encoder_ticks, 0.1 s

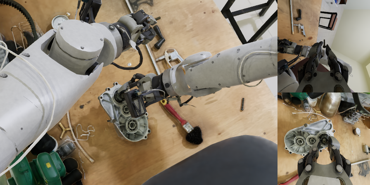R joints 10 -53 -49 -95 -36 0 -15, 425 -36 104, 28 79 -55, 93 -9 35, 24. L joints -42 -84 43 -84 -122 6 -15, 489 -143 351, 27 -74 -62, 21 -58 78, 8. Camera 194 28 1017, 23 -11 -97, -44 -90 0
2156,1444,1494,970,1636,2047,1879,24,1573,1094,2542,1088,659,2120,1882,8

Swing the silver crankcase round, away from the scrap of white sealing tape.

2196,1488,1475,833,1646,2153,1998,0,1573,1094,2542,1088,659,2120,1882,0
